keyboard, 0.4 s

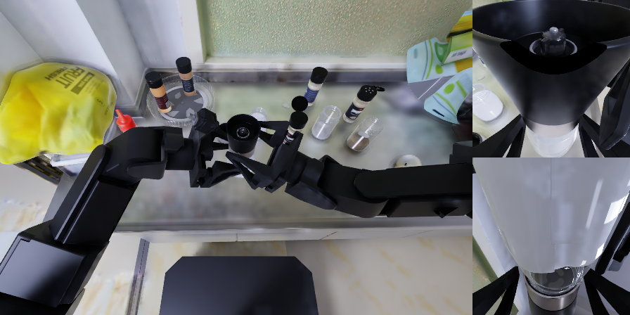R 13 300 210, -89 -21 40, -41 0 -91, 71. L 8 352 206, 92 36 16, 17 0 -98, 55. Base. Camera 488, 1 86 50, 100 -1 0

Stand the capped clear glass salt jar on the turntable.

R> d24 s13 i1 j1 L> x11 B 0 0 0.2
